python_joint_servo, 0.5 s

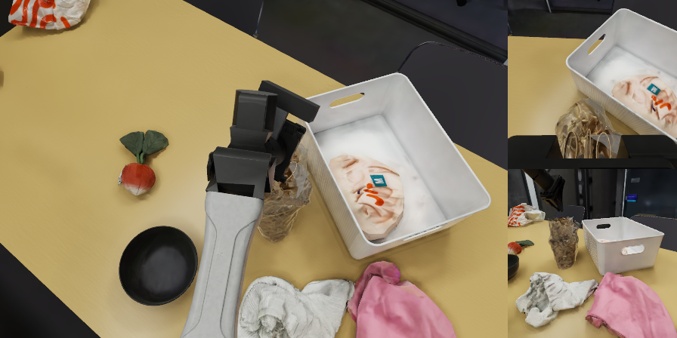R joints 21 108 116 -54 17 17, 454 135 261, 72 -4 -70, -5 -100 1, 17. Camera 157 4 863, 39 24 -89, 51 -86 -1
arm.servo_j([0.367, 1.892, 2.023, -0.948, 0.296, 0.293])
arm.gripper.move(0.017)

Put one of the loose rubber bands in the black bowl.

arm.servo_j([0.370, 1.917, 2.015, -0.940, 0.306, 0.309])
arm.gripper.move(0.018)
